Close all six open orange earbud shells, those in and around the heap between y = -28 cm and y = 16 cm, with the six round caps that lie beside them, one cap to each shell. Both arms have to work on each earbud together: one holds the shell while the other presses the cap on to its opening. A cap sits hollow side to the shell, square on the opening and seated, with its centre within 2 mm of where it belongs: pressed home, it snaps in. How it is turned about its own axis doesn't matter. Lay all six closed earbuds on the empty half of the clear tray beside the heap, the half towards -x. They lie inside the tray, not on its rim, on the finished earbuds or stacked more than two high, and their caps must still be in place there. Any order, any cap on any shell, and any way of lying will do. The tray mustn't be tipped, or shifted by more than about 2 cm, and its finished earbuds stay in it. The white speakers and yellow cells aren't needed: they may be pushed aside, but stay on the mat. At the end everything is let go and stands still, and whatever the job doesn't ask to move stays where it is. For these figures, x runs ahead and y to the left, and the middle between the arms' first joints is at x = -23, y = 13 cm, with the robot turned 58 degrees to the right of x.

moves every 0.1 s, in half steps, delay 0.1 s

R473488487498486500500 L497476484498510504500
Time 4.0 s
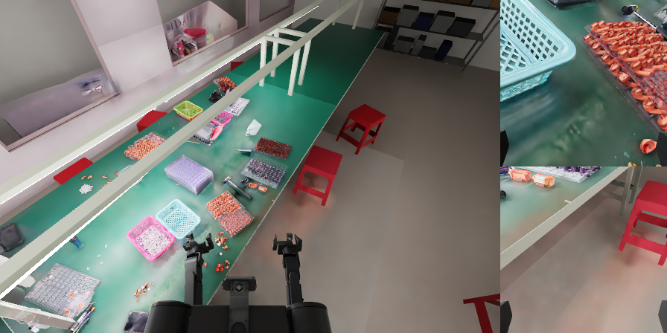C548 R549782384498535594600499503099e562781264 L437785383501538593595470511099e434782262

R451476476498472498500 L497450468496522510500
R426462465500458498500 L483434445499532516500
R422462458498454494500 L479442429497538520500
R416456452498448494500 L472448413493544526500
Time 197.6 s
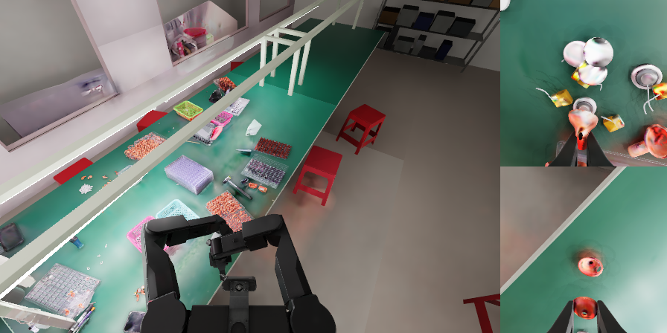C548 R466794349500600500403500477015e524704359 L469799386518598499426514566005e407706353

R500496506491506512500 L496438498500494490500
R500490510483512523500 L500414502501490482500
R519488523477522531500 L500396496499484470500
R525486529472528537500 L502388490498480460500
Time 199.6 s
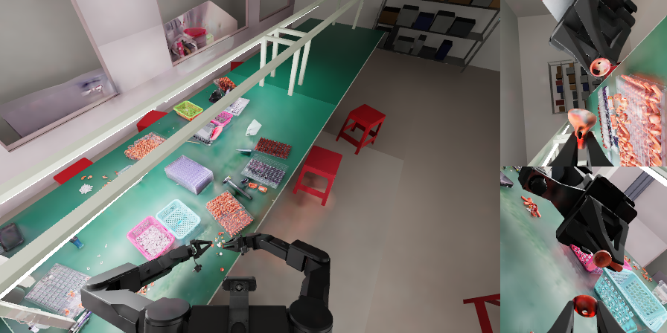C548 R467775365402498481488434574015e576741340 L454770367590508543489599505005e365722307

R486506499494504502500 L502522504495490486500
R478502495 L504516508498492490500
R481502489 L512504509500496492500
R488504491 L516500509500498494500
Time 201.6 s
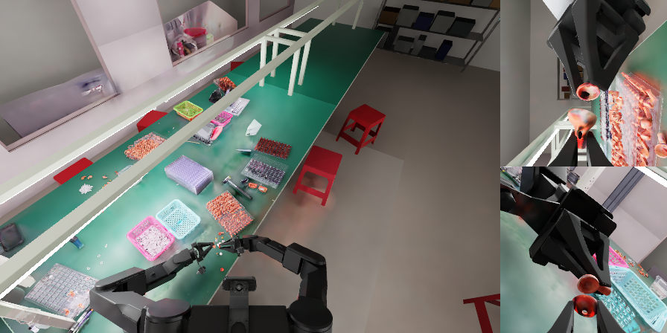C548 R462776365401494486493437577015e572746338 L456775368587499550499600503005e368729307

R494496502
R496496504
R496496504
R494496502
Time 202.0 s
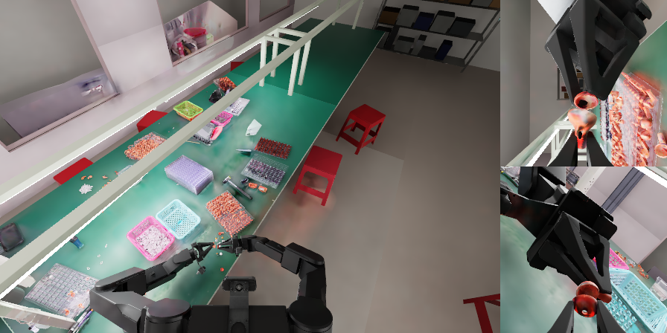C548 R461776365401494486493437578015e571746339 L456775368587499550499600503005e368729307

R494496502
R494496502
R494496502
R494496502
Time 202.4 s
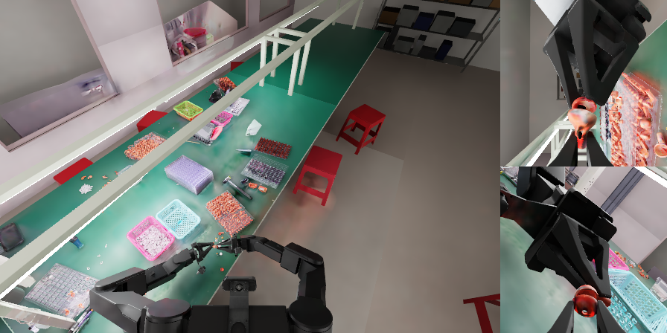C548 R460776365401494486493437578015e570746339 L456775368587499550499600502005e368729307

R492494500
R490494500
R488492501
R486492499
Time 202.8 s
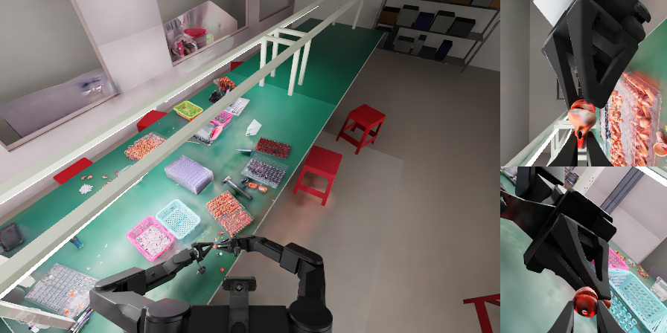C548 R459776365401494487493437578015e570746339 L456775368587500550499600502005e368729307

R492494500
R494492498
R494492498
R494492498
R494492498
R494492498
R494492498
R494496498
R496498498
R496498496
R496498496
R496496498
R496496498
R496496498
R496496498
R496496498
R498496498
R498496498
R498496498502498502514
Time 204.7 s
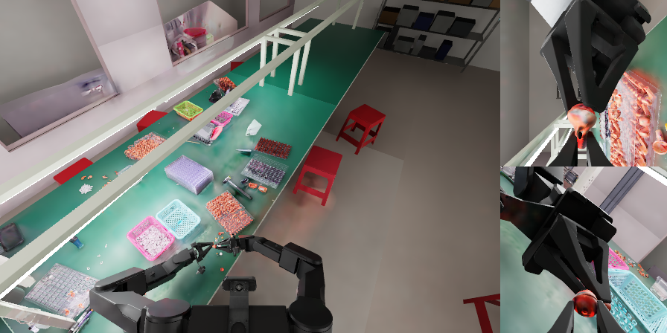C548 R458776365401494487493437578015e569746339 L455775368587500550499600502005e368729307

R498496498502498502514
R502500502500500500509
R512506507
R512506507
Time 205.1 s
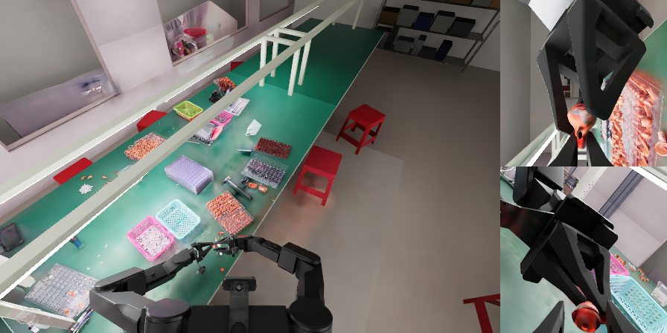C548 R456775364401493486493437578028e568747339 L456775368587499550499600503005e368729307

R510506506
R530508509 L492500498
R548508510 L484498497
R551512514 L477500515486488505500
R541514512 L471502531474478509500
R522506505 L474490539470476511500
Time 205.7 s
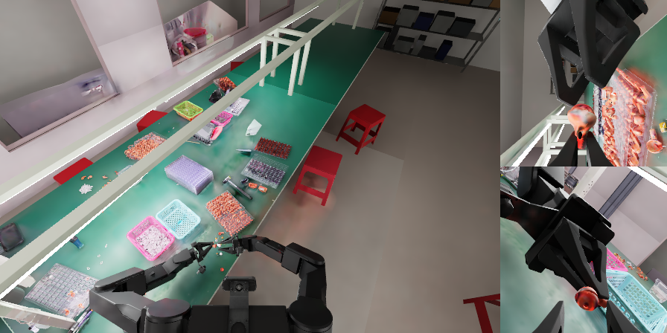C548 R462775365401492486494437578028e572746338 L455777369584504554499600494005e368728307

R520504503 L480482553468472511500
R520506505 L493480556464470512500
R516506507 L499486556460468512500
R512506505 L509482560462468512500
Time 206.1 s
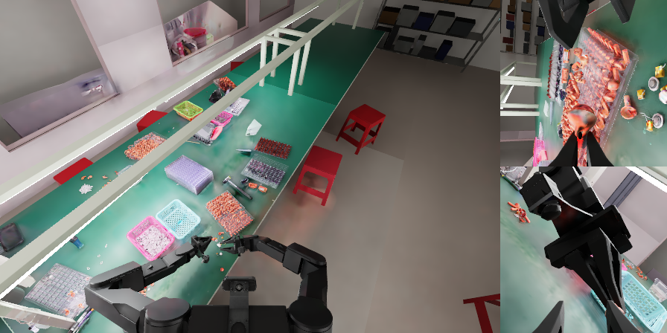C548 R464775365401492486494437578028e573745338 L452779378571526565495594468005e366723309

R510506506 L517482563462466512500
R510504506 L535484560462468510500
R510506506 L537486560462468510500
R510506506 L533494565462468512500
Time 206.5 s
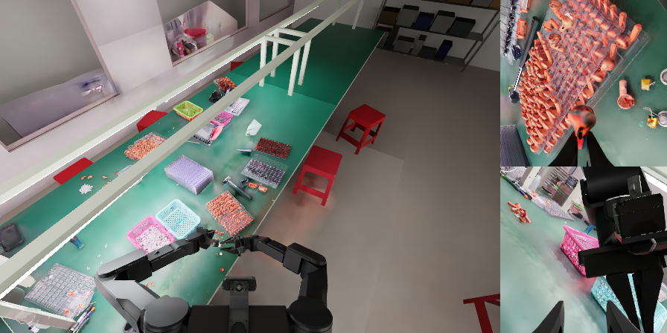C548 R464776365401492486494437578028e573745338 L455780388547559566500575433005e372721319

R508504504 L527500573460464512500e567516571
L525506575459462514500e577518571
L529508575460462512500
L525508569464464512500
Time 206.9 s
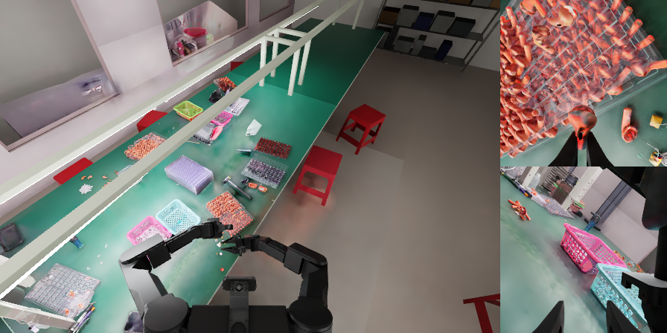C548 R465776365401493486494438578028e574745338 L464783397526582550512549414005e386725333

L517508565467466514500
L508512554470470511500
L506512550478474509500
L493518532488482507500
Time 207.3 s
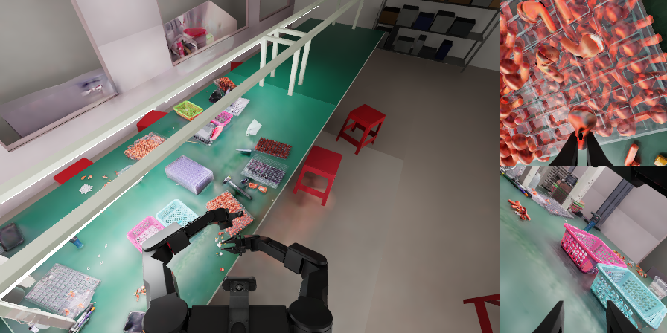C548 R465776365401493486494438578028e574745338 L472785405512594533526529408005e402725345

L483524523496490504500
L479524513500494502500
L478526509500494502500
L482522505
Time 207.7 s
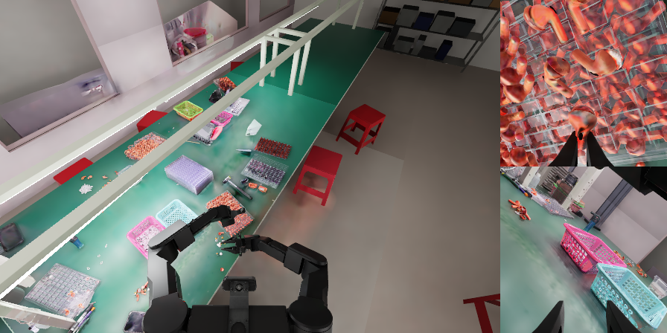C548 R465776366401493486494438578028e574745338 L473788408511595530531525408005e407726347

L484526501
L486524499496498504500
L486522497496498504500
L486518499
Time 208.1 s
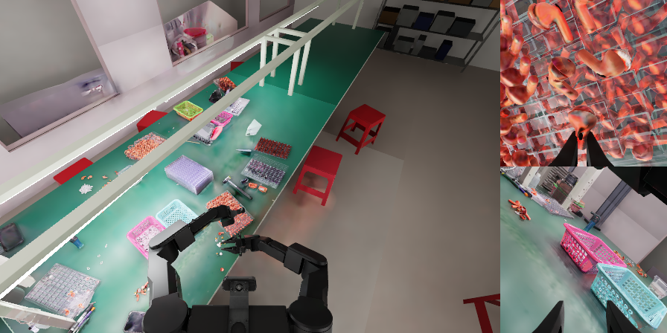C548 R465776366401493486494438578028e574745338 L472789409511595531531526409005e407726347

L484516497
L484516497
L486516497
L486514497
L488510499
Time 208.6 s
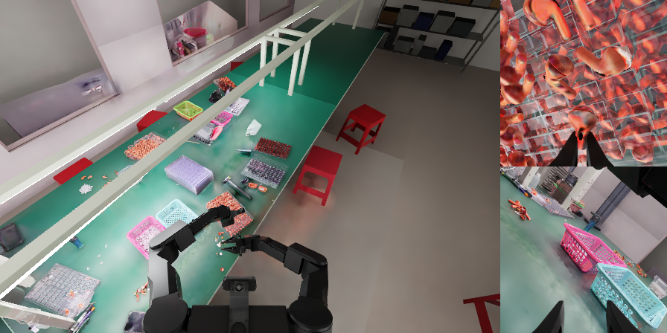C548 R465776366401493486494438578028e574745338 L472790409510595530532526409005e407726347

L492504500
L494502502
hold
hold
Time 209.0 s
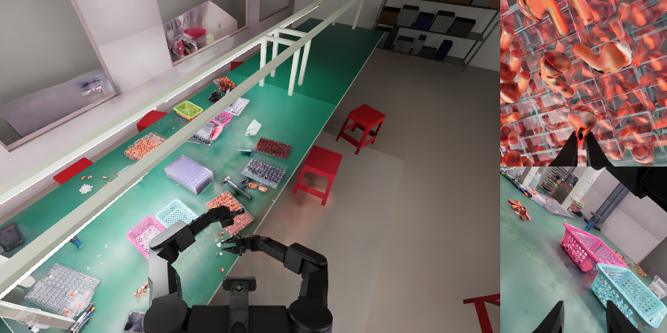C548 R465776366401493486494438578028e574745338 L471791409509595530532525409005e407726347

hold
hold
L498500500500500502523
L500500500500500500523
L500498500500500500515
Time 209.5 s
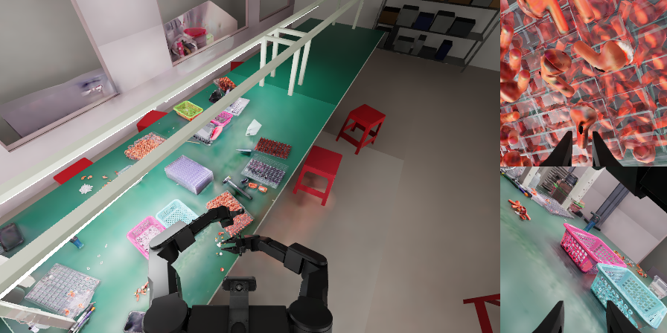C548 R465776366401493486494438578028e574745338 L471791409509595530532526409019e407726347

hold
hold
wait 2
L500478498
L500456496
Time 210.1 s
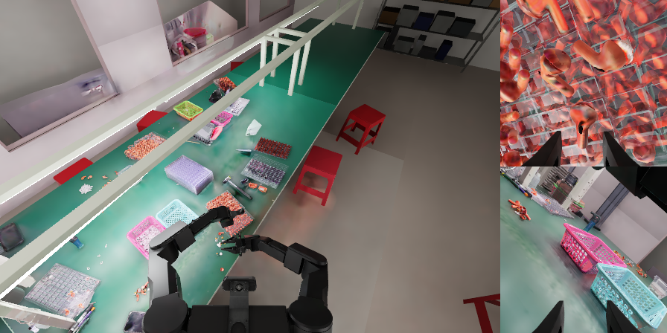C548 R465776366401493486494438578028e574745338 L470791409508595529531526409027e407726347

R526500491 L501450476504492492500
R553500482 L502450458507482488500
R577502474 L504472416509474480500
R577502470 L509506379507468476500
